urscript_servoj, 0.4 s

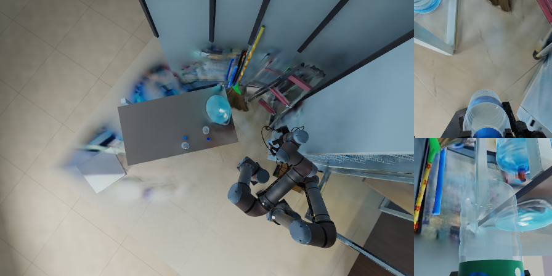R joints 134 -84 124 -190 -49 -20, 198 408 228, 2 93 -36, -100 2 0, 54. L joints 106 -122 100 -69 -90 126, 197 403 307, 0 0 -100, 94 -33 0, 30. Camera -272 614 1488, 6 9 -99, 82 -58 0
servoj([2.3388, -1.4670, 2.1569, -3.3169, -0.8471, -0.3427]) # right
rq_move(99) # right
servoj([1.8441, -2.1256, 1.7499, -1.2027, -1.5682, 2.1925]) # left
rq_move(168) # left

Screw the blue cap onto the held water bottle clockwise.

servoj([2.3386, -1.4671, 2.1571, -3.3160, -0.8466, -0.3426]) # right
rq_move(214) # right
servoj([1.8445, -2.1215, 1.7399, -1.1973, -1.5692, 2.3229]) # left
rq_move(255) # left
